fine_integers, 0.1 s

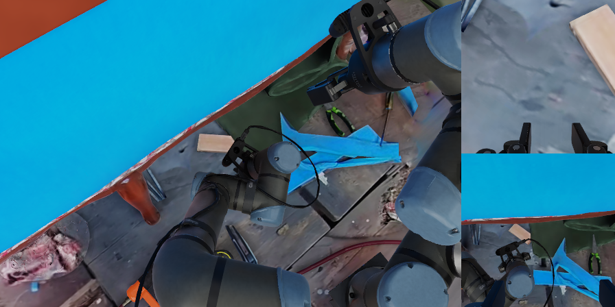R 374 -368 626, 46 -1 -89, -1 -100 0, 87. L 480 -237 70, 36 23 -91, 42 -90 -6, 42. Camera 153 0 1268, 30 -21 -93, -57 -82 0
37437,-36778,62574,30453,-195,7451,8720,47971,-23683,6987,-28642,-6156,-6150,4244

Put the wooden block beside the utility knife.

37437,-36777,62575,30453,-194,7451,8723,52995,-26234,6427,-27167,-8987,-7467,4250
